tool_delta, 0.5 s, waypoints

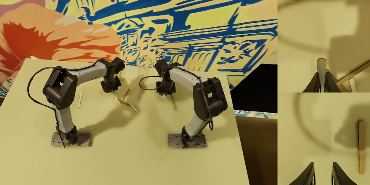R 164 855 448, 1 100 2, 100 -1 -1, 22. L -135 869 472, 2 100 2, 91 -3 40, 8. Camera 925, 2 88 47, 100 -2 0

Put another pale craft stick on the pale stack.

R524298468499496555501 L561354494504497549498
